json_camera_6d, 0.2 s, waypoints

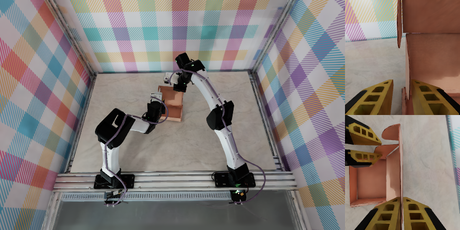R 19 -155 1008, -37 24 90, 13 -94 31, 1. L -84 -89 1065, 9 -65 76, 99 10 -4, 24. Camera 963, -1 -50 -86
{"right": {"position": [0.019, -0.155, 1.008], "rotation": [-0.921, -0.232, -0.312, 0.132, -0.941, 0.310], "gripper": 0.001}, "left": {"position": [-0.084, -0.089, 1.065], "rotation": [0.045, -0.756, -0.653, 0.994, 0.096, -0.042], "gripper": 0.024}}

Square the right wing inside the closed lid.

{"right": {"position": [0.019, -0.155, 1.008], "rotation": [-0.922, -0.238, -0.306, 0.141, -0.941, 0.309], "gripper": 0.000}, "left": {"position": [-0.084, -0.087, 1.061], "rotation": [0.047, -0.757, -0.652, 0.990, 0.123, -0.072], "gripper": 0.025}}
